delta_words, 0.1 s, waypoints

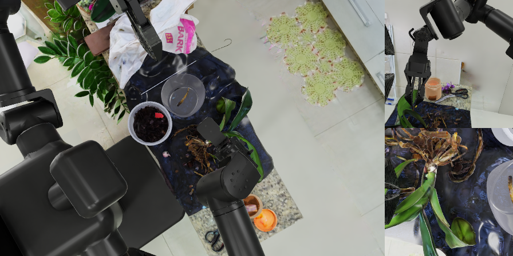R 105 1054 107, -2 97 26, 74 -16 66, 6. L -79 739 281, 45 50 -74, -35 86 38, 24. Camera 1198, 0 99 15, 100 0 0

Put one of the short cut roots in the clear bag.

R left 67 away 125 tipaway 1 ccw 30 tipright 11 close 5 L right 0 tipleft 1 open 1
